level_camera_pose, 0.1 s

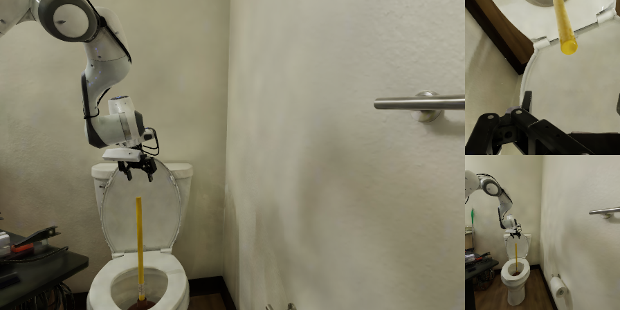R -359 274 1157, 10 93 35, -98 2 22, 88. Camera 1071, 0 14 99, 100 -3 0
R410569539510593535402502522088

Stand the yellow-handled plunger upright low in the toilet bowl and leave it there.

R408568535510594531403503523088
